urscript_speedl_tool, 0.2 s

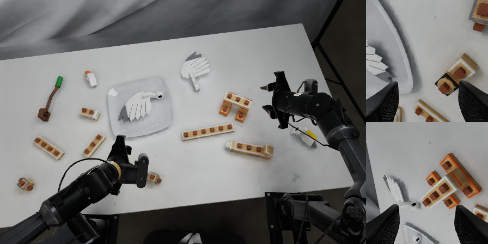R 223 675 369, -31 76 57, 14 63 -76, 54. L -210 705 189, 2 88 48, -16 47 -87, 57. Camera 840, -5 92 40, 100 6 0

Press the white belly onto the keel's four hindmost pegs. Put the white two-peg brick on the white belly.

speedl(in_tool([0.058, 0.049, -0.089, -0.24, -0.02, 0.63]), a=5) # right
rq_move(112) # right
speedl(in_tool([0.020, 0.052, 0.050, -0.26, -0.21, 0.63]), a=5) # left
rq_move(113) # left
